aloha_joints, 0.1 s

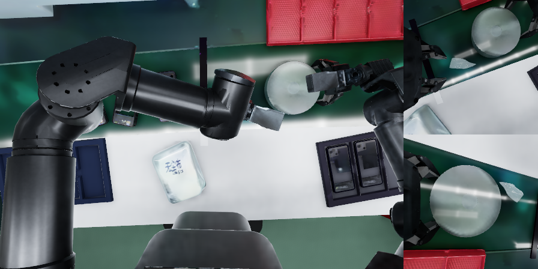R joints -9 -46 29 -79 26 -5 69, 363 -333 10, -5 28 -96, 98 18 1, 98. L joints -76 4 -112 -100 56 66 -15, 284 -61 86, -4 -8 -100, -95 32 1, 51. Camera 276 -8 861, -9 5 -99, 0 -100 -5
[-1.328, 0.066, -1.957, -1.740, 0.973, 1.145, -0.260, 0.48, -0.149, -0.807, 0.504, -1.382, 0.452, -0.083, 1.197, 0.92]

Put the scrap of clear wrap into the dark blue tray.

[-1.260, 0.008, -1.941, -1.665, 0.720, 1.139, -0.453, 0.49, -0.146, -0.806, 0.505, -1.382, 0.450, -0.085, 1.198, 0.90]
